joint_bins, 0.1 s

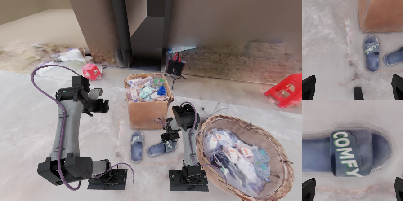R joints 12 130 45 2 -1 -6, 296 -163 142, 12 4 -99, 32 -95 0, 90. L joints 12 75 90 -79 6 10, 277 270 577, 44 -2 -90, 0 -100 2, 89. Camera -125 -25 1107, 66 1 -75, 1 -100 -1

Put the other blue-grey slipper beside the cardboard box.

128 128 128 128 128 128 255 128 128 128 128 128 128 255
